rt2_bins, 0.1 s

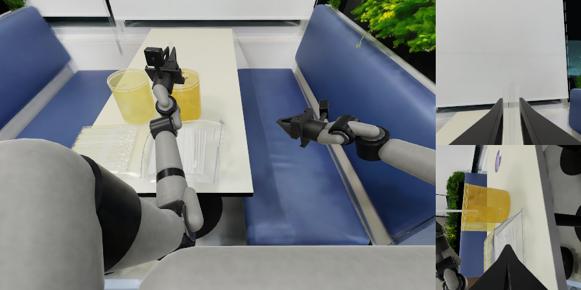R 572 -134 129, 70 65 -30, -5 -37 -93, 0. L 715 200 287, 87 -14 47, -15 -99 -1, 16. Base. Camera 63 58 561, 69 0 -73, 0 -100 0

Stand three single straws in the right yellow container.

0 128 128 128 128 128 128 255 126 128 120 128 127 128 209 128 128 128
